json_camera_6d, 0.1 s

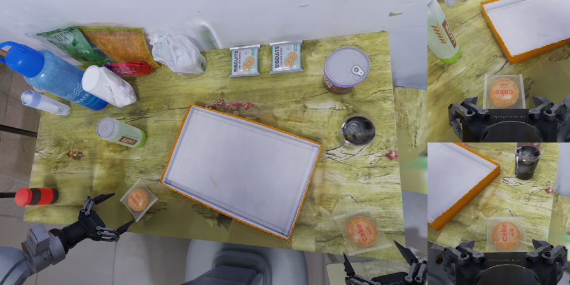R 336 227 551, 7 -38 92, 92 -33 -21, 102. L -257 184 732, 61 -29 74, 69 65 -32, 102. Camera 719, -28 -18 -94
{"right": {"position": [0.336, 0.227, 0.551], "rotation": [-0.385, -0.862, -0.330, 0.920, -0.330, -0.212], "gripper": 0.102}, "left": {"position": [-0.257, 0.184, 0.732], "rotation": [0.386, -0.708, -0.592, 0.693, 0.646, -0.320], "gripper": 0.102}}

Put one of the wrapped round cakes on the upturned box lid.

{"right": {"position": [0.337, 0.214, 0.580], "rotation": [-0.382, -0.862, -0.332, 0.922, -0.330, -0.204], "gripper": 0.102}, "left": {"position": [-0.239, 0.175, 0.757], "rotation": [0.384, -0.709, -0.591, 0.693, 0.644, -0.322], "gripper": 0.102}}
